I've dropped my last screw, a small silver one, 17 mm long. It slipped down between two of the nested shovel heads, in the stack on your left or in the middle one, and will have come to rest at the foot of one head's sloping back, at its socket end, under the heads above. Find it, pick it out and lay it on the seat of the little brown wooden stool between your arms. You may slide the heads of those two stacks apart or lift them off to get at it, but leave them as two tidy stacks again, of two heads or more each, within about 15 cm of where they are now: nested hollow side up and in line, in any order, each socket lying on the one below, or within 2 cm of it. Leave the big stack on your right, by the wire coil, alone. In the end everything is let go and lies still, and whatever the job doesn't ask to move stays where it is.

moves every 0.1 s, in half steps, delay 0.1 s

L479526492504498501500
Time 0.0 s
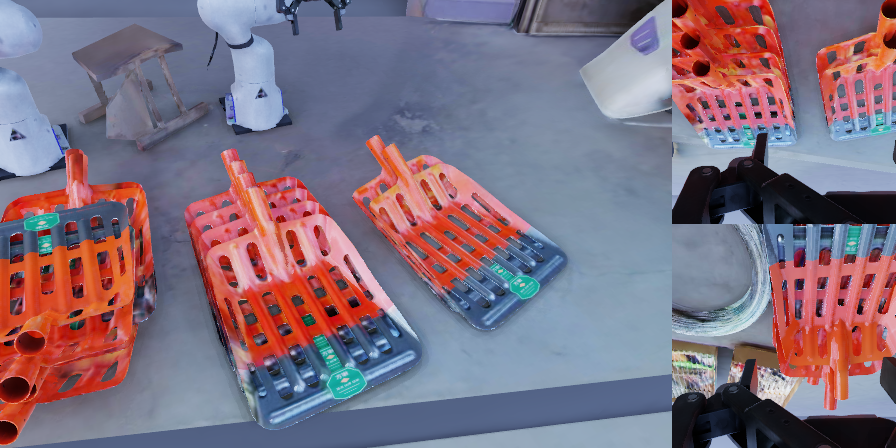C544 R333604425518587455592502540088e288563570 L497605495517588456593501537088e429563629

L459552485508496503500
L425590471515494505492
L401618458516492508492
L387634448517492511488
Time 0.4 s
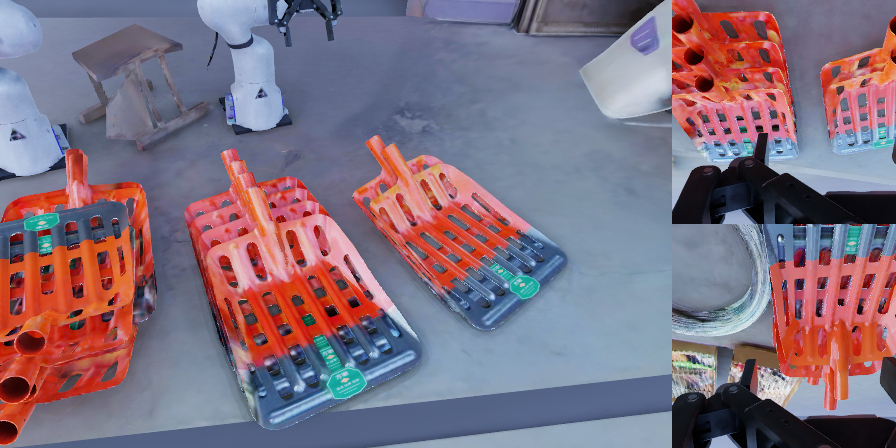C544 R333604425518587455592502540088e288563570 L492613495517590461592499539084e429562628

L382644444519492511495
L385644448519492511493
L389642449519492513500
L397642450517492512500
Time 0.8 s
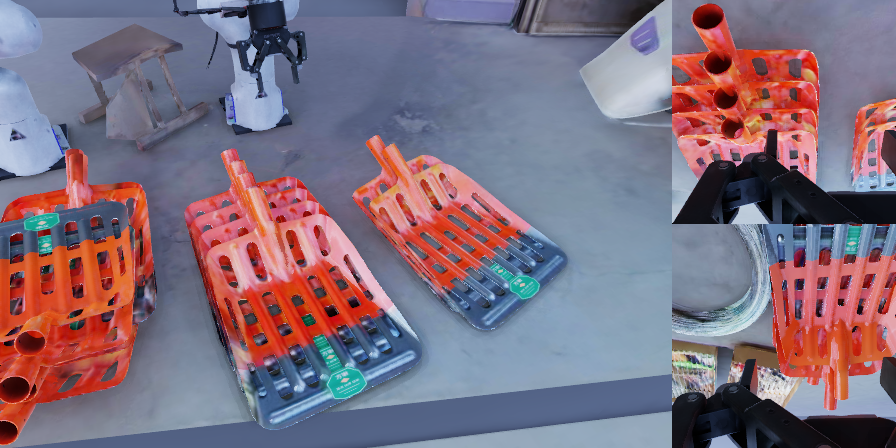C544 R333604425518587455592502540088e288563570 L475634488515594470591499542074e432554621

L403642452515494512500
L419624460514494509500
L431606467512494509500
L453566477507496509500
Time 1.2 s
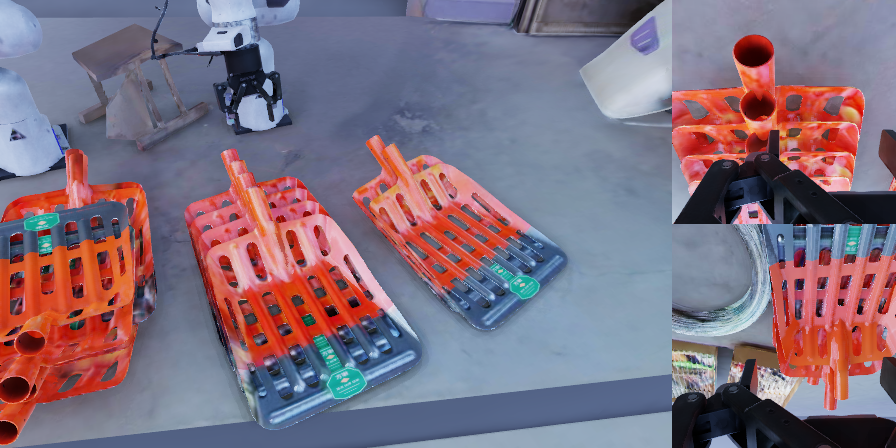C544 R333604425518587455592502540088e288563570 L462654483514597478589498545072e437543605

L469532480504496508500
L481506482500498506500
L486494486
L487492489
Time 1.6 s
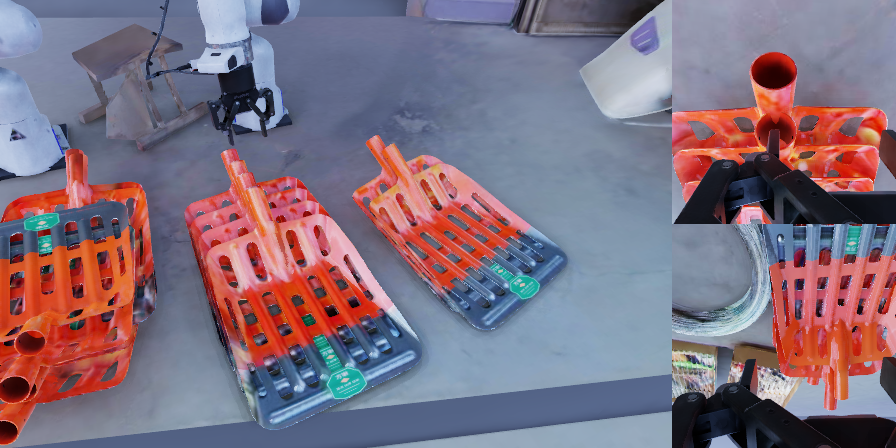C544 R333604425518587455592502540088e288563570 L459661482512598481589498545072e439539595

L488494491
L490496492
L493498495
L495500496
